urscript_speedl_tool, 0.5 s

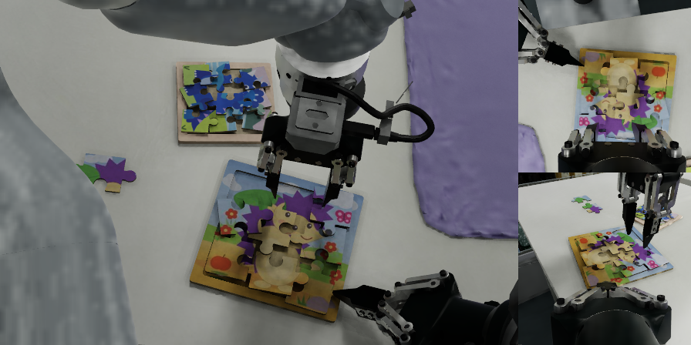R 171 838 382, -69 57 45, 55 0 84, 0. L 131 816 479, 3 100 0, -99 3 15, 48. Camera 851, 9 85 52, 99 -11 0

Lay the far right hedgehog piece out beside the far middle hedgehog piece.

speedl(in_tool([0.004, 0.001, 0.000, 0.00, 0.02, 0.00]), a=5) # right
rq_move(255) # right
speedl(in_tool([0.002, -0.038, 0.012, 0.01, 0.01, 0.01]), a=5) # left
rq_move(122) # left
